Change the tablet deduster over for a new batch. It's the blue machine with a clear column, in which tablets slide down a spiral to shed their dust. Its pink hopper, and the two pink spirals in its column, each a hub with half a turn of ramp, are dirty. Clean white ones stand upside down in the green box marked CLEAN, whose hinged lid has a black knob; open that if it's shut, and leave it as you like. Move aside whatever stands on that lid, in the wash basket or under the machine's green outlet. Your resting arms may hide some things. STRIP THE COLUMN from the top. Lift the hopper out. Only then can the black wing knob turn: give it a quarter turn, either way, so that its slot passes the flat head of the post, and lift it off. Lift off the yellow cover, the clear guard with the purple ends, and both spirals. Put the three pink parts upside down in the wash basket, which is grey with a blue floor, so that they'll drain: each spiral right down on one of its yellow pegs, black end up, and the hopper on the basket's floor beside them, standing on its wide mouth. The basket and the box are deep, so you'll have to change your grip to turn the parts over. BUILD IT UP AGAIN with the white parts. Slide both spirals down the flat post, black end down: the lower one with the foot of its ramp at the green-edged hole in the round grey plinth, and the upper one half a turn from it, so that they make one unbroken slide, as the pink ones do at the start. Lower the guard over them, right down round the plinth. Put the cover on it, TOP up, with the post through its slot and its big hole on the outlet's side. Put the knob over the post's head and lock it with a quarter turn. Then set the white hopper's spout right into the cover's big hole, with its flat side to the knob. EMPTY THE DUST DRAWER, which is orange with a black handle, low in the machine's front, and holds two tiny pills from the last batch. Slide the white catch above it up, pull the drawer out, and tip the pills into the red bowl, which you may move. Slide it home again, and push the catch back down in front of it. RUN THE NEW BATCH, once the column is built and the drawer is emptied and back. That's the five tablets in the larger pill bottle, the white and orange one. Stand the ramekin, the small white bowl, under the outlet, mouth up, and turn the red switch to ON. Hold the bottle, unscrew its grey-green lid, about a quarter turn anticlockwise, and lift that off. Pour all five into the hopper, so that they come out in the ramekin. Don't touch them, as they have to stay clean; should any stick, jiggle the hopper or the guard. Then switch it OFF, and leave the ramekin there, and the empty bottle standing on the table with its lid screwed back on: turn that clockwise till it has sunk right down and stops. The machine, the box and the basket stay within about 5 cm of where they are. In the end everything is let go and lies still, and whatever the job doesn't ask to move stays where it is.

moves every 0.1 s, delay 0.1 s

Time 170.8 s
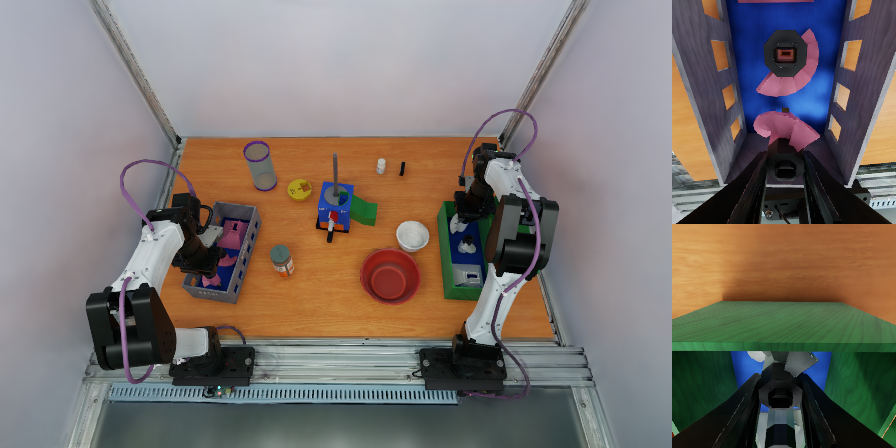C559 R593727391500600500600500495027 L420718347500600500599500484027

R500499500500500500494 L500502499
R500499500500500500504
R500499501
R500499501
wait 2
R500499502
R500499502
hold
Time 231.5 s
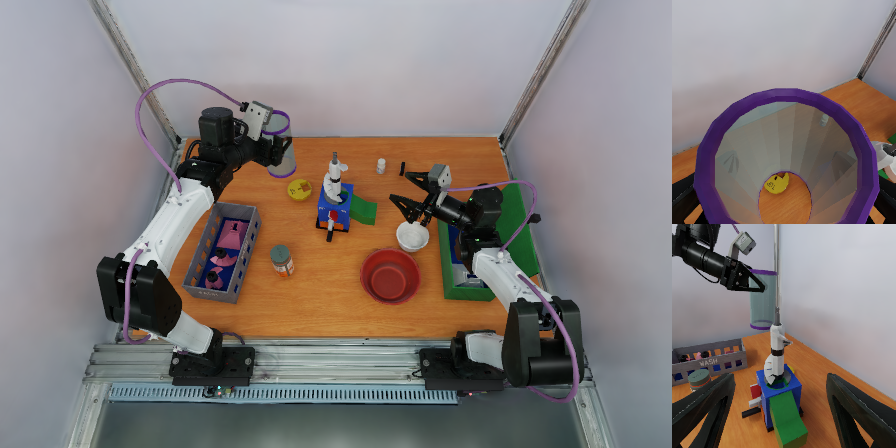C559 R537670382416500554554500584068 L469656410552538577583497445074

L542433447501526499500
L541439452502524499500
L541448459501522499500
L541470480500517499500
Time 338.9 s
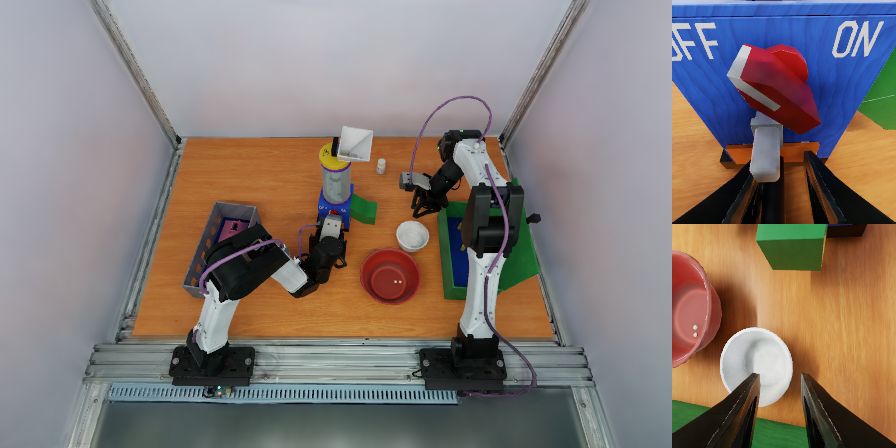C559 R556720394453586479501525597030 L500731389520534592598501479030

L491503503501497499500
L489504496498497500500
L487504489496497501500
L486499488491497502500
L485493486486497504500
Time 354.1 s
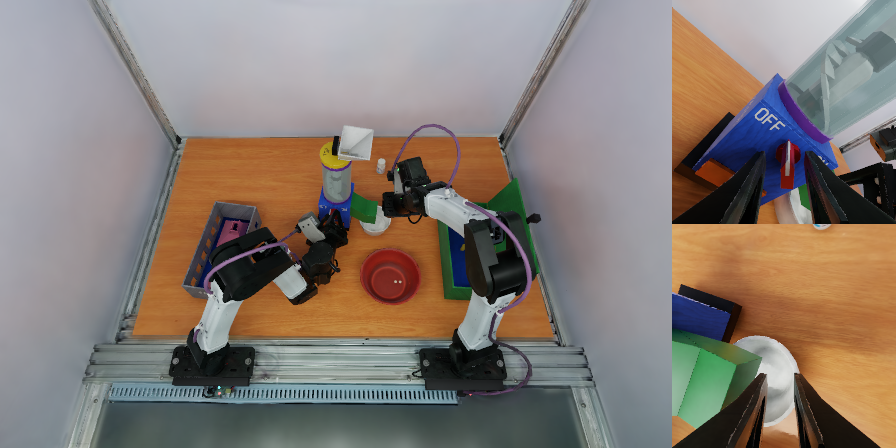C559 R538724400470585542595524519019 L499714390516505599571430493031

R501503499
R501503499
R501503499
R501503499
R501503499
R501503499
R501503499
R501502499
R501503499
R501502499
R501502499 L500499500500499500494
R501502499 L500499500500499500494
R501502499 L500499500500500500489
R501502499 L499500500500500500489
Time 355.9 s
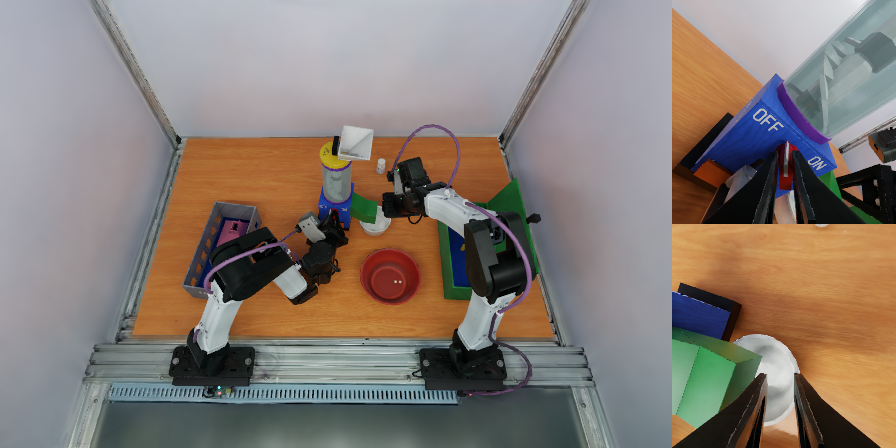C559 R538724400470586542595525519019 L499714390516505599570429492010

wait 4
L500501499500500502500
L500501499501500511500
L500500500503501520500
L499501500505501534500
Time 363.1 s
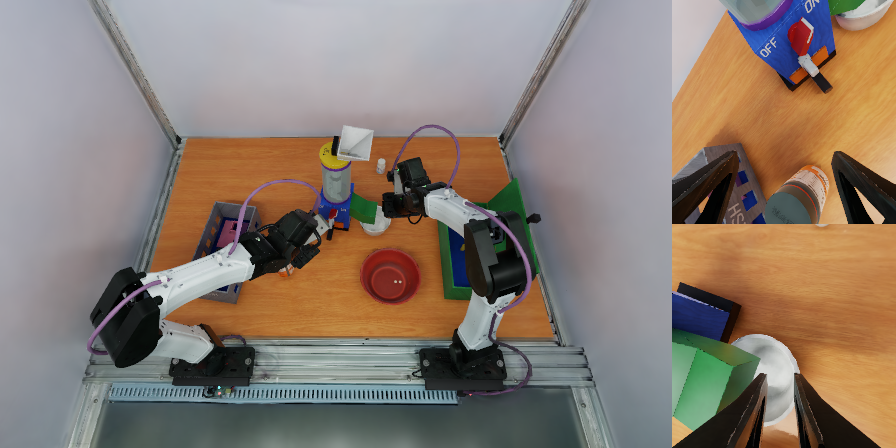C559 R538724400470586542595525519019 L478706369512577562565541436073

L463510462445478503500
L464508461445476503500
L471506466454479502500
L477503473463482502500
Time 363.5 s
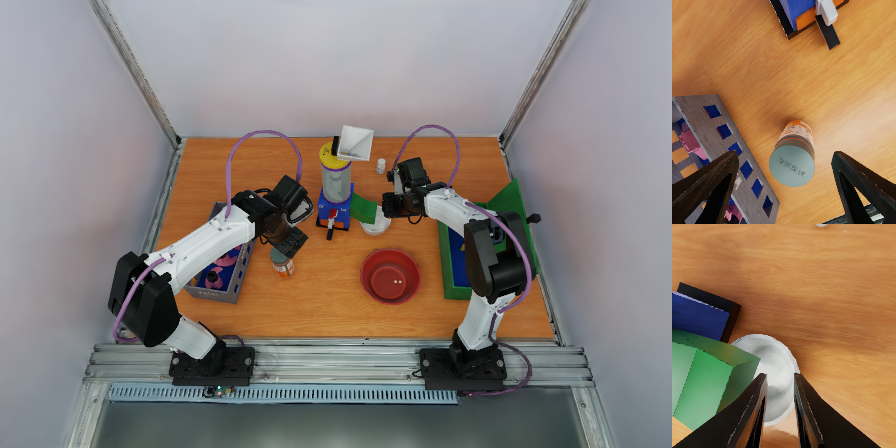C559 R538724400470586542595525519019 L468706366503596527579514441073

L485503476475489502500
L491502480483494502500
L495502483488497502500
L496501488491498502500
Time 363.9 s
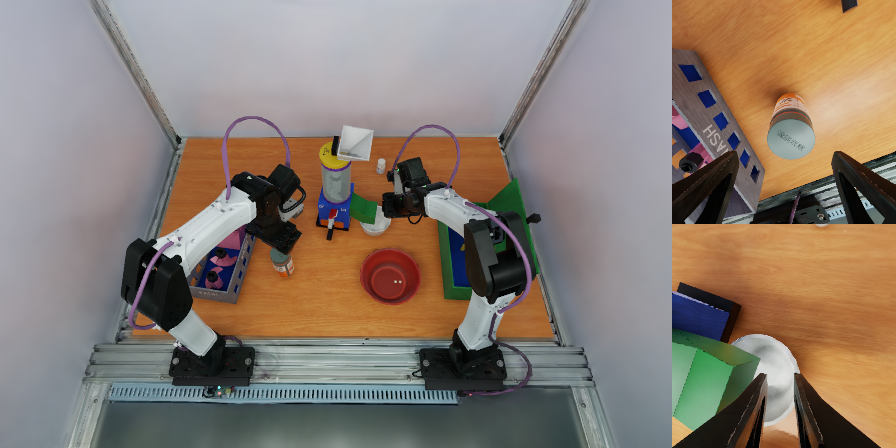C559 R538724400470586542595525519019 L465706362501600507586503449073

L497501491492499502500
L497501493494499502500
L497501495496500501500
L497501497
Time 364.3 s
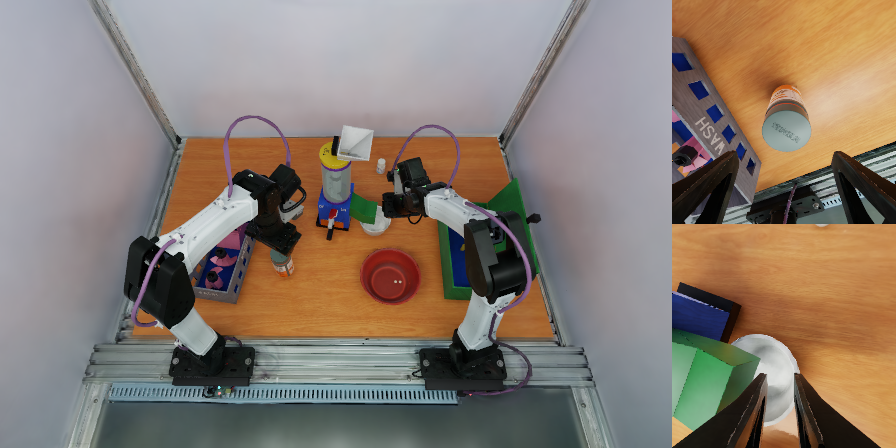C559 R538724400470586542595525519019 L464706360500600502586501450073

L498500499
hold
hold
hold
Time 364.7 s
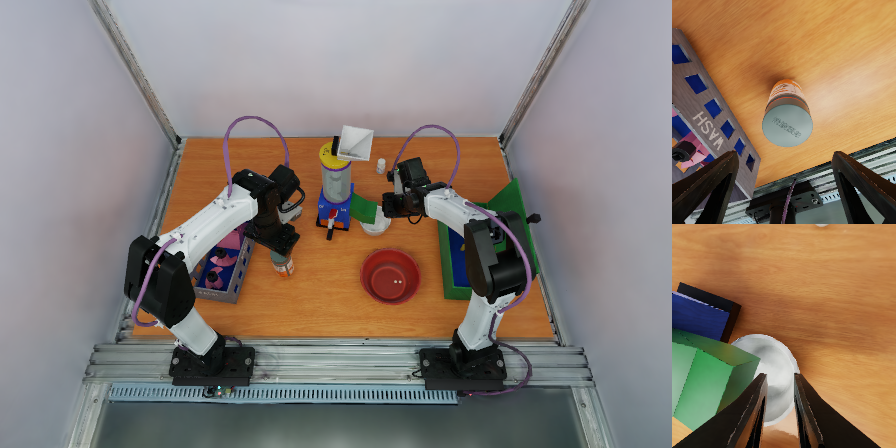C559 R538724400470586542595525519019 L464706359500600500587500450073

L503511505
L506523508502500499500
L506534507
L504543504500500500500
L503533502
L504520504
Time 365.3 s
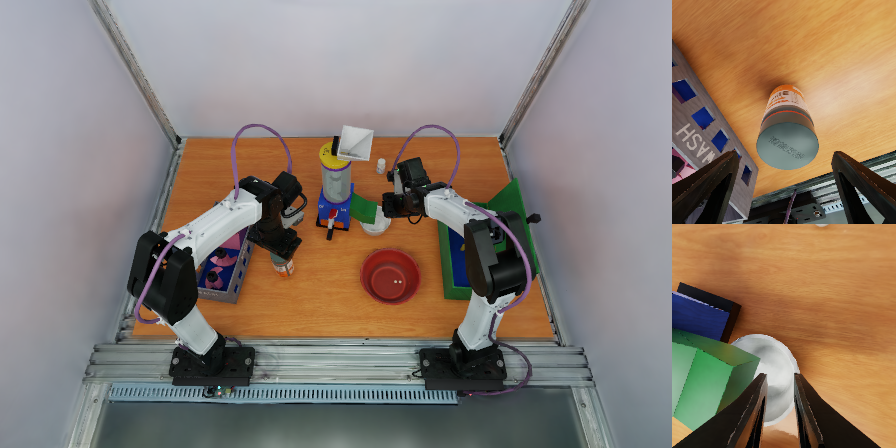C559 R538724400470586542595525519019 L464714360499600499587500450073

L504509504
L503506502
L502506500
L501505499
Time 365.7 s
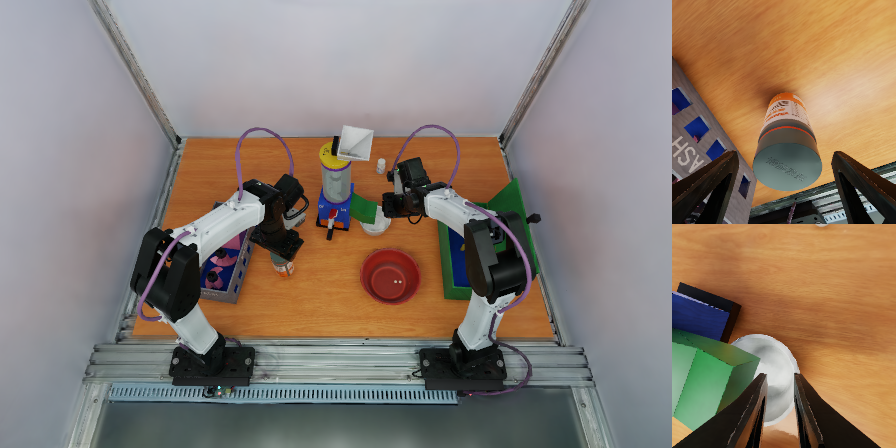C559 R538724400470586542595525519019 L465717361500600500587500450073

L500503498
hold
hold
hold
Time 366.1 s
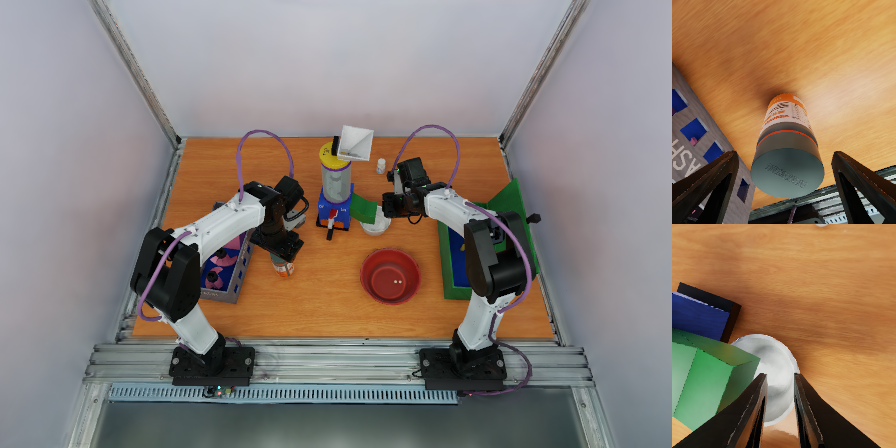C559 R538724400470586542595525519019 L465718361500600500587500450073

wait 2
L500499500500500500494
L500499500500500500494
L500499500500500500489
L500499500500500500489
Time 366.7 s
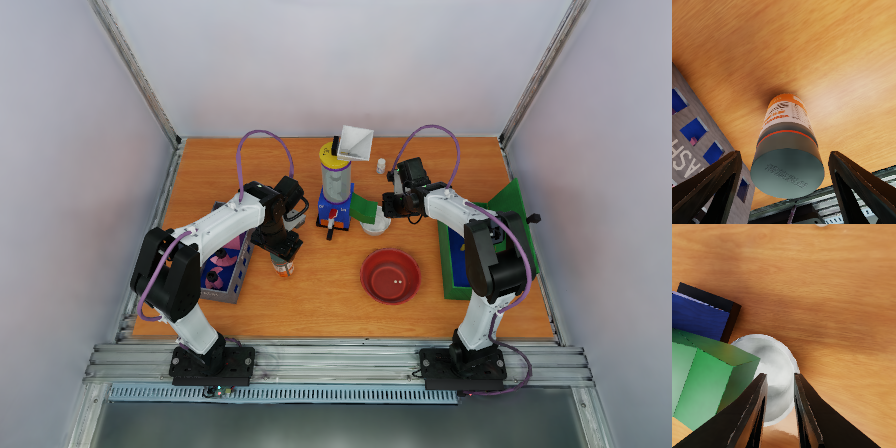C559 R538724400470586542595525519019 L465718361500600500587500450067

L500499500500500500489
L500499500500500500489
L500499500500500500489
L500499500500500500489
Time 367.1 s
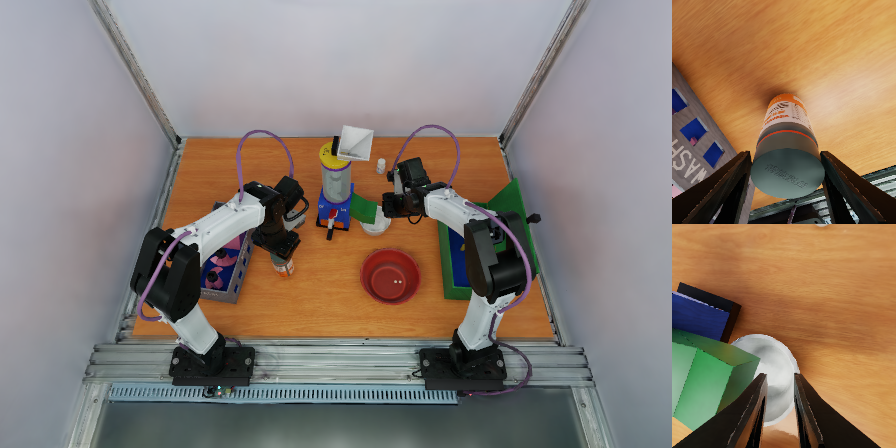C559 R538724400470586542595525519019 L465718361500600500587500450052

L500499500500500501489
L500499500500500501494
L500499500500500501494
L500499500500500501494
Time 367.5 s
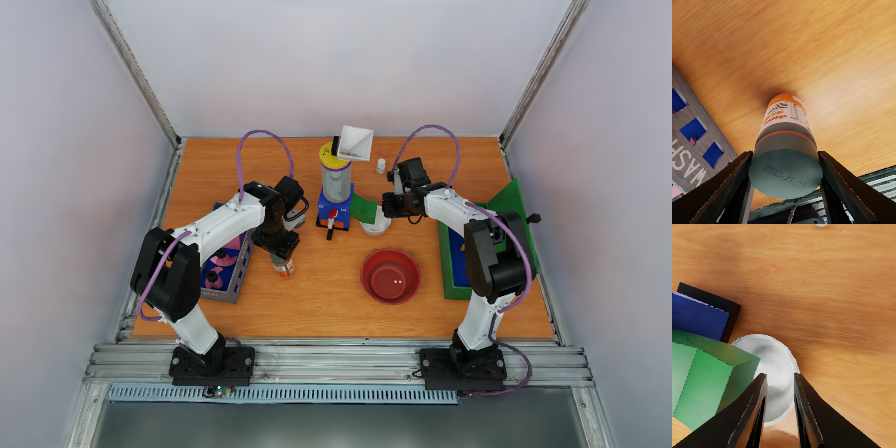C559 R538724400470586542595525519019 L465718361500600500587500451049

L500499500500501501504
hold
hold
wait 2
L500499502
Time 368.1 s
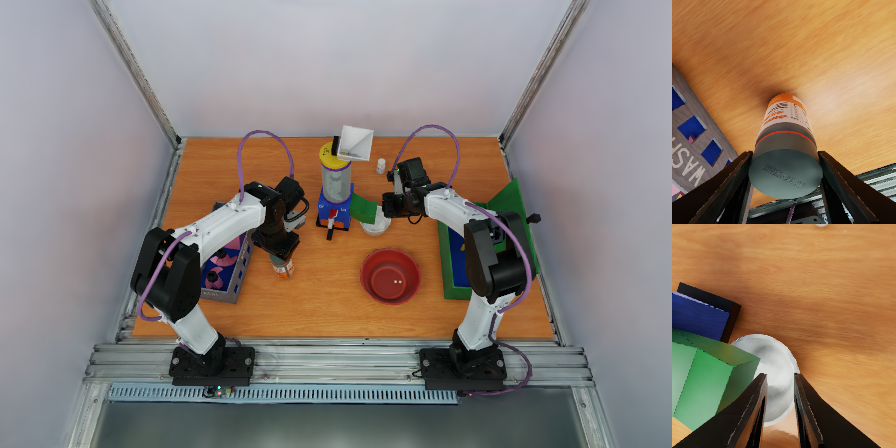C559 R538724400470586542595525519019 L465718360500600499587500450049

L501500502
hold
hold
R498491498508491502540 L499487498499501500500
R496483496516482505540 L498474495498502500500
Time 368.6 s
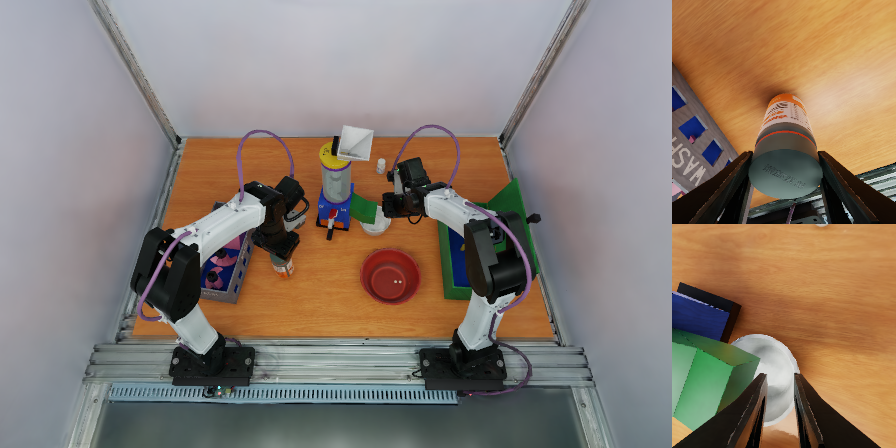C559 R538724400469585542595525519026 L465718360500600500587500450049

R493471486526472508540 L505454496499510495500
R488453481535464512528 L512442495501518490500
R479440476542460514522 L521446495505531483500
R470436473546459514509 L529454493508540477500
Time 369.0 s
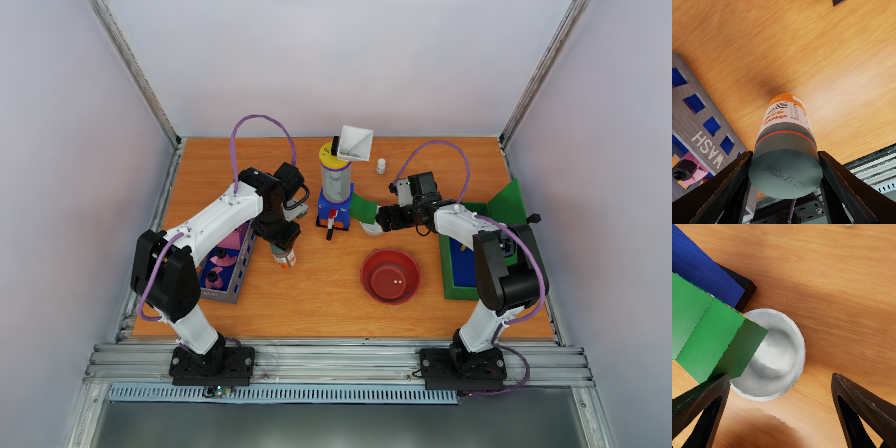C559 R538724393456577546588525541080 L468706363504600502582498443049

R458439464547458514500 L532463490512546474500
R453443456547460513500 L535466492515549473500
R447446450546463512500 L538467496519549472500
R441445445546465512500 L538468498522548472500
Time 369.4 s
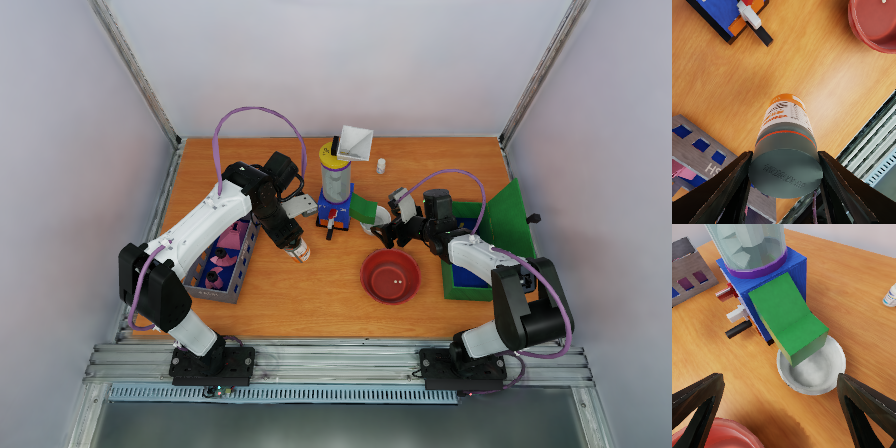C559 R530712381432553551566513574085 L475696361525597504553490416049

R439448445544468512500 L532473498520539476500
R442452446541472512500 L525479498518531480500
R452461455532478510500 L517486498512520486500
R463469463525484508500 L511491499508512490500
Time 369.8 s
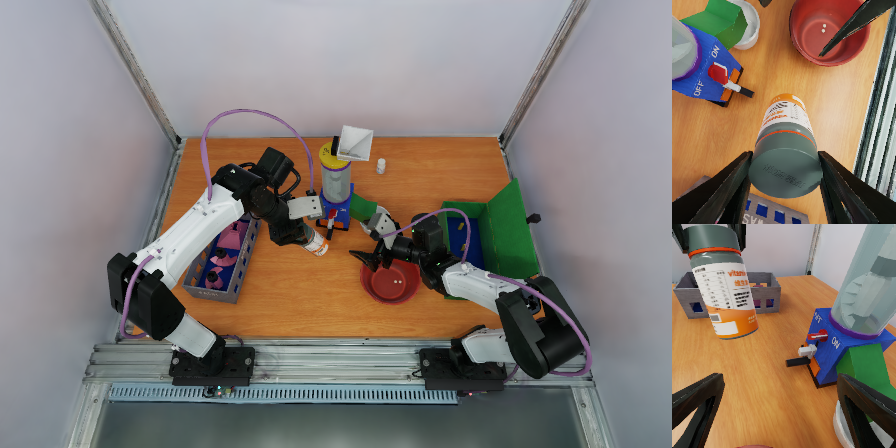C559 R513704364413530540539490592085 L483689360544590507519498402049

R480474480518491506500 L508493499505507492500
R491480491513496505500 L506495499503505493500
R498485499509499504500 L505495498502504493500
R499488500507500503500 L505495498502503494500
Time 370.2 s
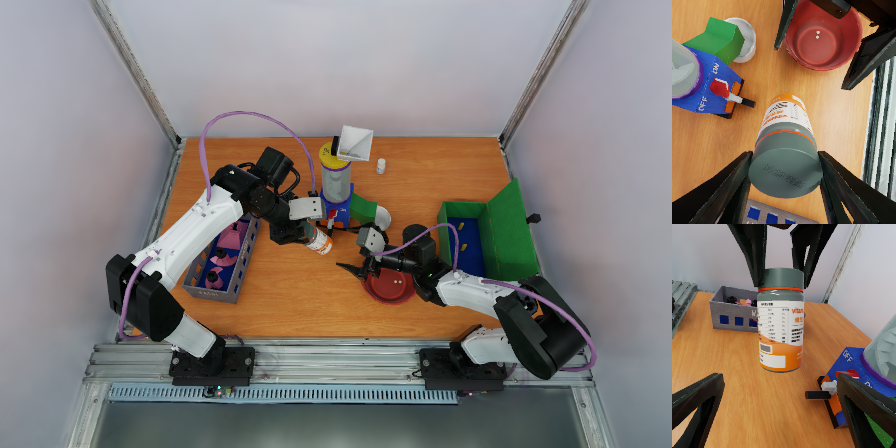C559 R505699357408521533529479594085 L485688360547588507513501401049

R500491499506500502500 L503496499502502494500
R500492499505500501500 L502496500502501496500
R500494499504500501500 L501497501
R499494499
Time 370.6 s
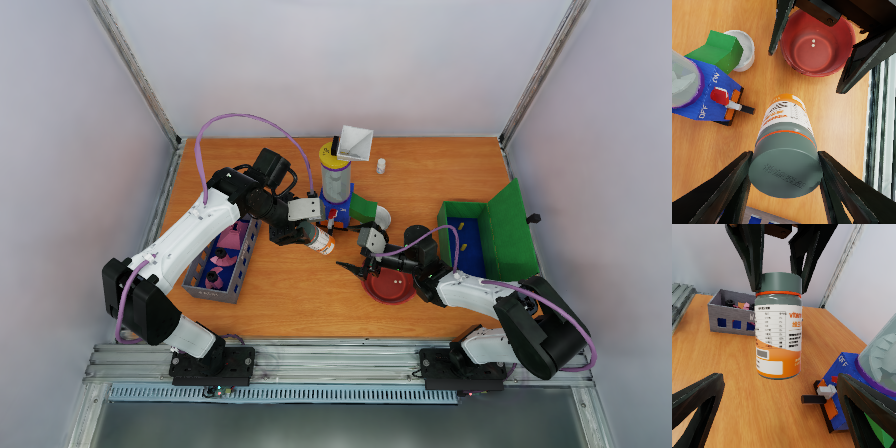C559 R505698357408518534529476593085 L485687360552585507511502401049

R499497499
hold
hold
hold
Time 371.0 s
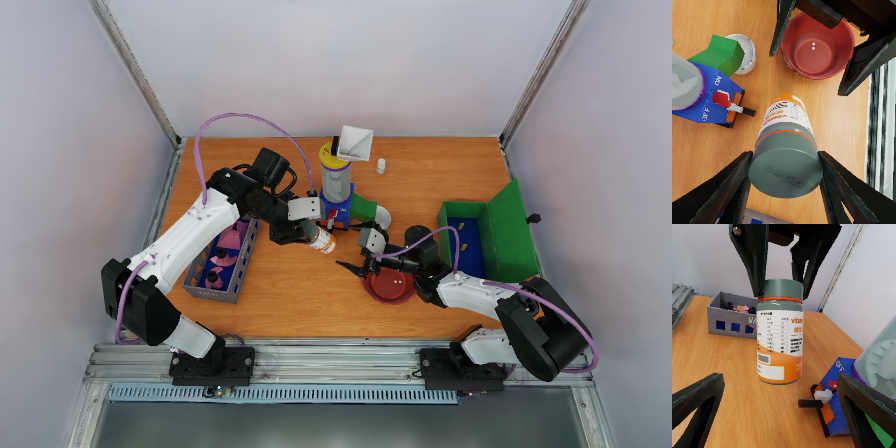C559 R505696357407516534529474592085 L486687360552585507510502401049

hold
R490501505
R480502509500501501500
R469505513
R463503519500502502500
R462497522501503503500
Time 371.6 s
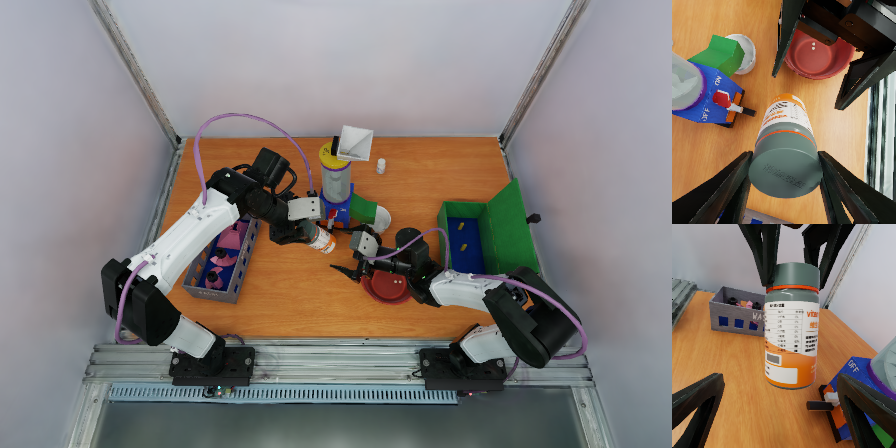C559 R500701356407520532527475593085 L486687360552585507510502401049

R463494521501503504500
R474492517500502504500
R485491513500502504500
R493489511500502503500
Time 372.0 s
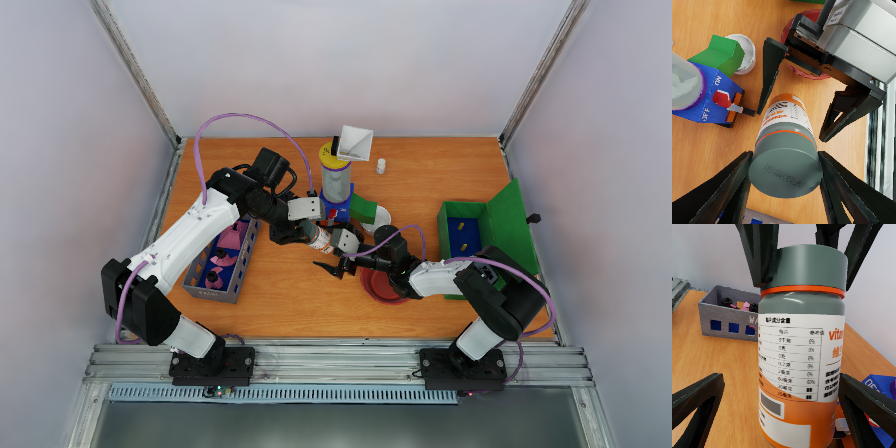C559 R491703360407520532527475593085 L486687360552585507510502401049

R495489509500502503500
R495490509500502503494
R495490508499501503494
R495492507499501503489
